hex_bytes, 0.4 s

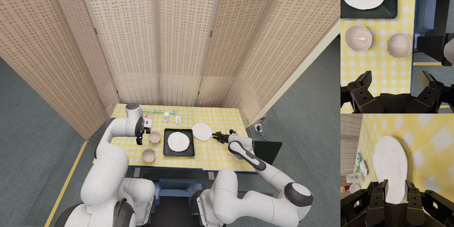R 435 1094 613, -62 58 52, 44 81 -38, 30. L -185 841 449, 1 100 -4, -2 -4 -100, 85. Camera 1151, 1 78 63, 100 -2 0

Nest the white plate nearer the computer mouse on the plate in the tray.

7FF7FC7FC800800800A43800800800800800800004
